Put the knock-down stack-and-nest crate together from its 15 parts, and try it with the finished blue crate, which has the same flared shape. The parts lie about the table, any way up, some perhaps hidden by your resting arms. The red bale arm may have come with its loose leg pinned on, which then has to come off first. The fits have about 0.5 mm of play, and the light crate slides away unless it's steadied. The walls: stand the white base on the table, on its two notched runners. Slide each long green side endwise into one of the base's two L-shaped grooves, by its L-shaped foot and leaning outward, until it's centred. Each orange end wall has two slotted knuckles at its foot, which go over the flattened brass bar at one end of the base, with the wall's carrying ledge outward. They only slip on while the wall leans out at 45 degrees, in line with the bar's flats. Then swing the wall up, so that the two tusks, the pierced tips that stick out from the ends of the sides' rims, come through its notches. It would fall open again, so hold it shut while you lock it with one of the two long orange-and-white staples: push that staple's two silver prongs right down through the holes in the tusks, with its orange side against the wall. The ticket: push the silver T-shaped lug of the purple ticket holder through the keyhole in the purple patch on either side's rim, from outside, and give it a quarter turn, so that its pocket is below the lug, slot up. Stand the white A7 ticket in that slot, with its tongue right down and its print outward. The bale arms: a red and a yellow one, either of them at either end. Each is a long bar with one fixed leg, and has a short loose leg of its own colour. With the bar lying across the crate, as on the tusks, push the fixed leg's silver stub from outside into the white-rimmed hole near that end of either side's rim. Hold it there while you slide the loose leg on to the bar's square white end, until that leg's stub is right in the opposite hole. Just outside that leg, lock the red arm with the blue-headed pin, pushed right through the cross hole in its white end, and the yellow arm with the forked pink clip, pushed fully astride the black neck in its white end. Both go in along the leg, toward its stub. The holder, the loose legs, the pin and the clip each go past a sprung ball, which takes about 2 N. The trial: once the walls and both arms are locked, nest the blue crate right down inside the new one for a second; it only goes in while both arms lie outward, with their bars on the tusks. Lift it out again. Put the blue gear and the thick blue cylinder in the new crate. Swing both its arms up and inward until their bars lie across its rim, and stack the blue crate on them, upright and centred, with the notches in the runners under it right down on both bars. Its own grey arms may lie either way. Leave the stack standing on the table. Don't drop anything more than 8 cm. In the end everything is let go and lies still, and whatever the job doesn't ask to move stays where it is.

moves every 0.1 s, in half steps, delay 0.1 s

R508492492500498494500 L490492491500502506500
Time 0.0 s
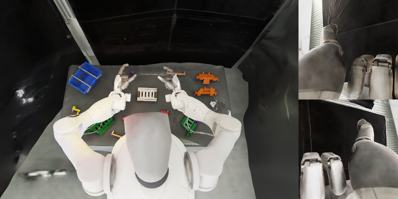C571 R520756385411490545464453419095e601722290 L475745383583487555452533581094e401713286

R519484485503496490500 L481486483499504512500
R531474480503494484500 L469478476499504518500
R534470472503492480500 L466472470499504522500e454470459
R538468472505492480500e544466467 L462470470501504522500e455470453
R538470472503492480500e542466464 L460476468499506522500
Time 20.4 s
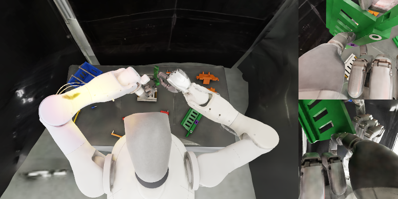C571 R513708354427554542519575437000e620695276 L509723357580532551511575435018e417655297

R498514496 L506490502
R506514498 L506492502
R514512501 L506492502
R510512501 L504492502
R512514503 L502494500
R514512503 L502496500
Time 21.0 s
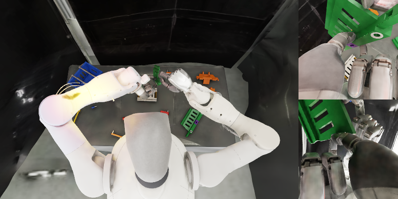C571 R516707355427554541520575437000e621695274 L510722357580531551512576436018e417655296

R512512503
R510512503496500498514
R512510503496500498507
R510508501
R508508500
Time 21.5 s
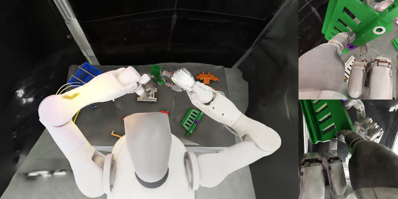C571 R519708356427555541520574436006e622695273 L510721357580530551513576436017e417654296

R508506500498500498516 L498504498
R506502500500500500516 L496506498
R506500502500500500507 L496506500
R508500502 L498506500
R508500502 L498504500
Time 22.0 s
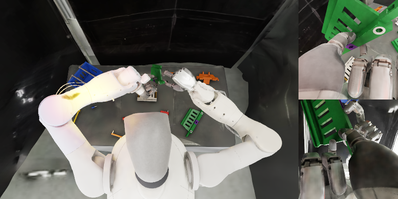C571 R520709356428556540521573435017e622695272 L510721357581529551513576436017e417654296

R504500502
R504500502500500500514
R506500502500500500514
R508498502498500500507
R508498502
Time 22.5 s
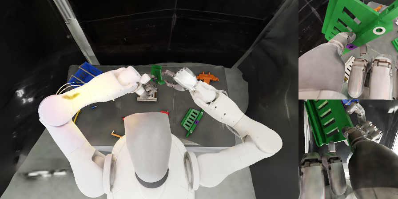C571 R522709357428556540521573435030e622694271 L510721357580530551513576436017e417654296

R508500502
R506500500
hold
hold
hold
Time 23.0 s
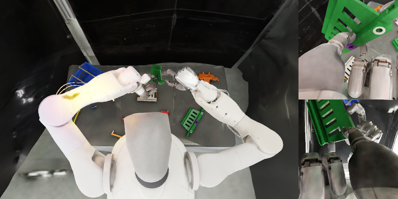C571 R524709357428557540521573435030e623694270 L510721357580530551513576436017e416656297

hold
R503500490494496504500 L502502498495498490490
R505502482485490509500 L506506496487494479490
R512504469473480514500 L508508494478488465490
R517506455463474520500 L510510493473484454490
R519508449457472523500 L510512493471484452490
R519508445452468525500 L513510491471486452490
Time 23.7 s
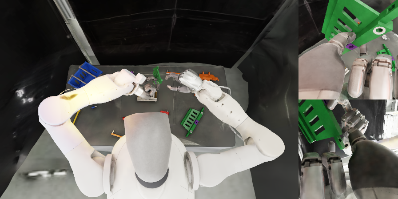C571 R527709347414551508525555421030e624696267 L513724356582513556543552426017e411666297

R519508445454468525500 L513512491471484452490
R519510447454468527500 L510512493469484454490
R521514455456472531500 L510512493469486454490e476590497
R510518473475484521500 L506506496484492473490e478574493
R516522465466478530500e462648464 L504512496484490473490
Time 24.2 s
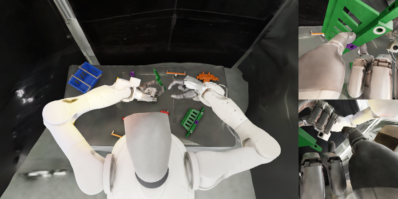C571 R529710335408529472537534414030e620708264 L516727354576497565565512425017e406684297

R523528457453472543500e427696448 L510508495474486458490
R531532452445470553500e410690436 L511514491471486456490e495584488
R537536452441470555500e406658430 L508508494480488467490e495580484
R523532457449474547500e427594446 L504510496485492477490
R512520463459474544500 L504502498491496485490
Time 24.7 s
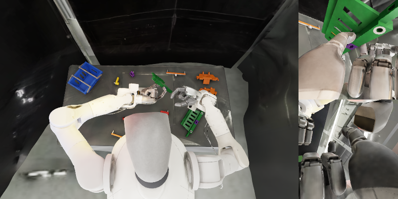C571 R534715324419475447551515415030e606739254 L518729352565487575571475434017e404699295

R512520463459474542500 L502500498494498492490
R510518463460474540500 Le495538484
R510520463460474540500e461532454 Le493544480
R508522474460480538500e455534449 L498504500
R503526484462486536500
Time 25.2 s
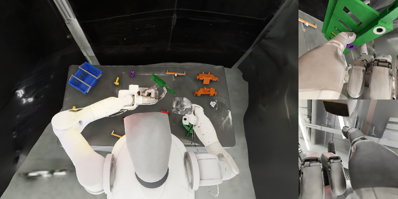C571 R538721316451428451565507425030e597748243 L518729352564486575570470435017e404706292

R496534504456496533500
R489542519450502529500 Le497538482
R486546527448504529500e460518458 Le497544478
R486546533446508531500e453518455 L498506498
R484546533444508531500
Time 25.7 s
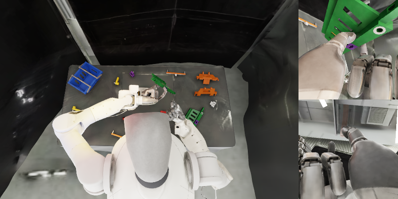C571 R536732321478403492564492424030e590751234 L518729352564487575570470435017e404711290

R484548533444506527500
R481550545445506519500 Le501538480
R476550559443504511500e477506485 Le501542478
R474544565448500503500e484506497 L500504500
R476540565454498497500
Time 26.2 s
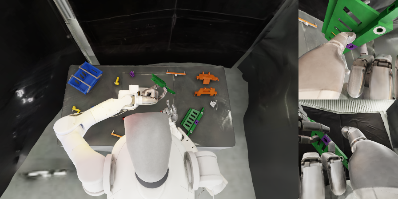C571 R531745335493411545563461433030e584753229 L519729352564487575570470435017e404715288

R481520555468496496500
R485504545478498497500 Le503530484
R490492533488500499500 Le503530482
R495480522
R497484514
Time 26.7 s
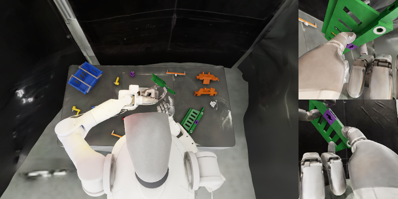C571 R527746346491421560563449442031e582755233 L519729352564487575570470435017e404717287

R498490508
R498496504
Le503516490
Le502514492
hold
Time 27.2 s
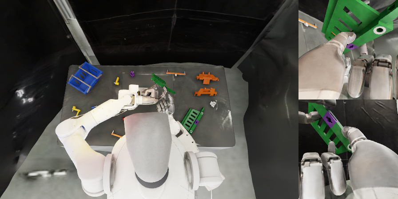C571 R527745348491421560563449442031e582755234 L518729352564487575570470435017e405719286

hold
hold
R500490506
R499480512
R499476514
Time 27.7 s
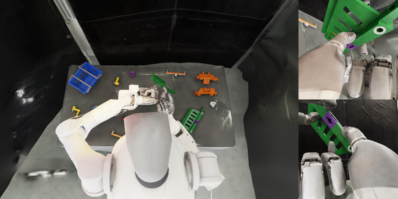C571 R527743349491421560563449442031e582755235 L518729352564486575570470435017e405719286

R497482510
R497484512
R499480516
R499484510
R500494502500500500493
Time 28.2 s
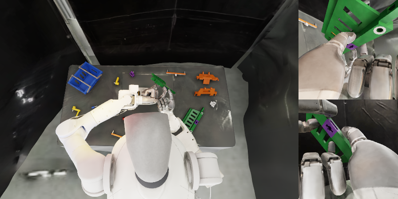C571 R526738352491421560563449442031e581756237 L518729352564486575570470435017e405719286

R500500500498500500493
hold
hold
hold
hold
R500500500500500500475
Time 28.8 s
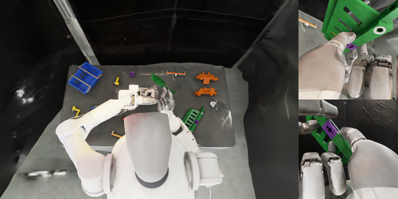C571 R526738352491421561564448443026e581756237 L518729352564486575570470435017e405719286

R500500500500500500475
R500500500500500500484
R500500500500500500484
R500500500500500500484
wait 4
L500500500500500500521
L500500500500500500521
L500500500500500500514
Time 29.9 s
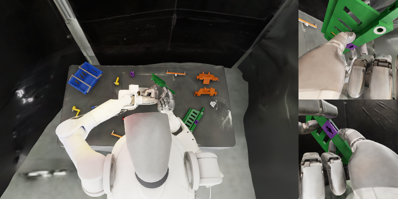C571 R526738352491421561564448443019e581756237 L518729352564486575570470435031e405719286

hold
hold
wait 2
L494502494
L489502487
L487502485
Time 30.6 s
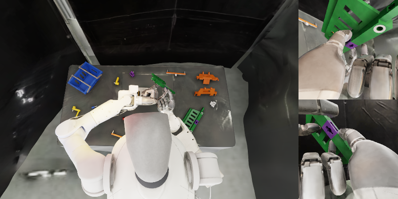C571 R526738352491421561564448443019e581756237 L517729351564486575570470435032e404720284

L489502487
L491504489e493514482
L490504491e495516480
L494504492
L494502494
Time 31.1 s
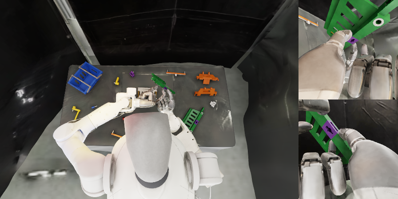C571 R526738352491421561564448443019e581756237 L515729348564486575570470435032e402721281

L492502494
L494500494
L494500494e499512486
L494502494e499514484
L496504494
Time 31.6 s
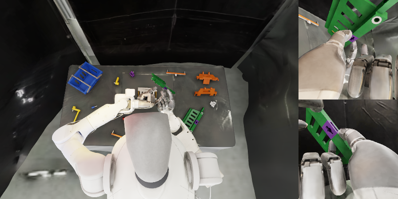C571 R526738352491421561564448443019e581756237 L513730346564486576570470435032e400722279

L496502494
L494502494
L494502496
L494500496
L494500494e499512486
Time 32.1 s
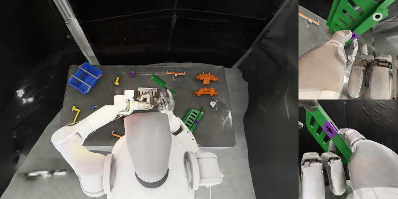C571 R526738352491421561564448443019e581756237 L512730345564487575570470435032e400722277

L494500494e499514484
L496504494
L498502496
hold
hold
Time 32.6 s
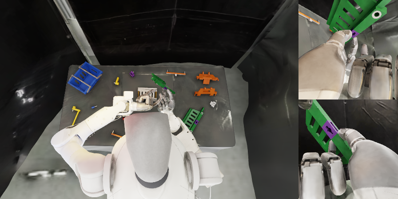C571 R526738352491421561564448443019e582756238 L511730344564486575570470435032e399724275

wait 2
R506508504500498494490 L494510504508498506507
R511518509501494486490 L487518509513496513507
R523530515497490476490 L477530517525496524511
R533542520496488468490 L469542520538496532508
R539556520493484457490 L465546520546500533510
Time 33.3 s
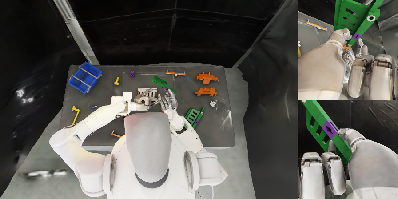C571 R531745355473425561558437448019e590752240 L507737347565483574575497434044e398722275

R543566519489480451490 L465546520550506531508
R541566512485482451490 L467544520552510531511
R538566506483484453490 L467544520552510531508
R531562492477488457490 L467542518552512531500
R523558479472492458490 L469540516552516531500
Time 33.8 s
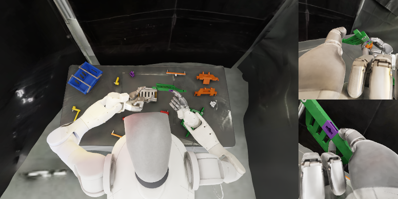C571 R541763357436457564530410469019e606741244 L497750352578471555561552440057e397715279

R514558465468498462490 L471534516548522529500
R509558456464502464490 L473528514546528529500
R497552458470506472490e520474501 L467518522550532529500e525390578
R490542461477508479490e506492500 L471518518546534529500e532420560
R485528475487506489490 L473520516546534531500
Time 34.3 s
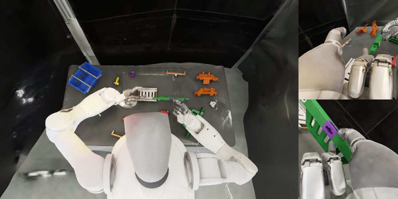C571 R542777347431497572500400496019e613733243 L489758356596478519528588461057e400699291

R481518489492504496490 L475524515546534529500
R484510495 L475528513544534529500
R490504499 L473532512542534531500e534468530
R496502502 L473544512536536532500e546468537
L475550515534538536500
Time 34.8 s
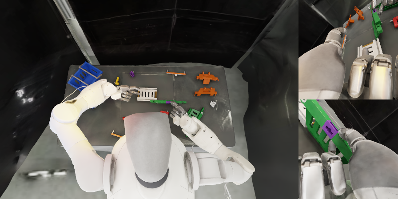C571 R539780345432501573498400500019e611735243 L481768359598508481491600498057e409692299

L481554509526532532500
L486552505521528525500
L492552498511516515500e537506520
L498548494504506504500e531510514
L500540494
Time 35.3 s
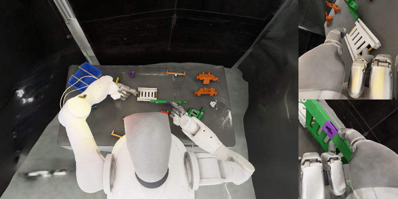C571 R539780345432501573498400500019e611735243 L477781360589530465474595517057e418692305

L500536494
L500524496
L500512498
L500504500
Le506492504
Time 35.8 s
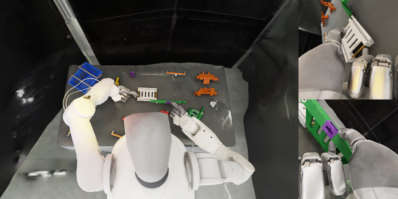C571 R539780345432501573498400500019e611735243 L477788359588531464474595517057e421696306

Le506492504
hold
hold
hold
hold
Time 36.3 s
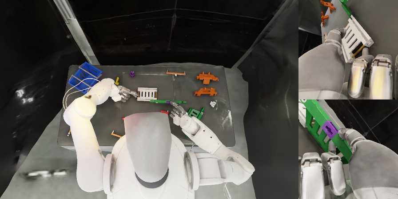C571 R539780345432501573498400500019e611735243 L477788359588531464474595517057e422695306

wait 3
L504500502
L508500502
L504500500
L504500500
L506500502
